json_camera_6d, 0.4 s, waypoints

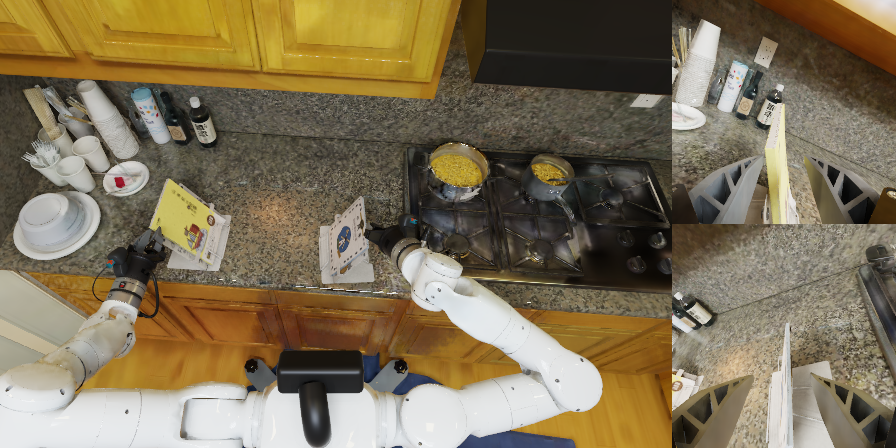R 110 2 1061, -31 -38 87, 89 20 40, 44. L -487 23 1084, 11 -80 59, 91 -16 -38, 33. Camera 1146, 1 -53 -85
{"right": {"position": [0.110, 0.002, 1.061], "rotation": [0.330, -0.902, -0.279, 0.893, 0.202, 0.403], "gripper": 0.044}, "left": {"position": [-0.487, 0.023, 1.084], "rotation": [-0.401, -0.578, -0.711, 0.910, -0.162, -0.382], "gripper": 0.033}}

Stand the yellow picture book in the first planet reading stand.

{"right": {"position": [0.110, 0.001, 1.061], "rotation": [0.330, -0.902, -0.278, 0.893, 0.202, 0.403], "gripper": 0.044}, "left": {"position": [-0.495, 0.040, 1.062], "rotation": [-0.408, -0.573, -0.711, 0.908, -0.173, -0.383], "gripper": 0.045}}
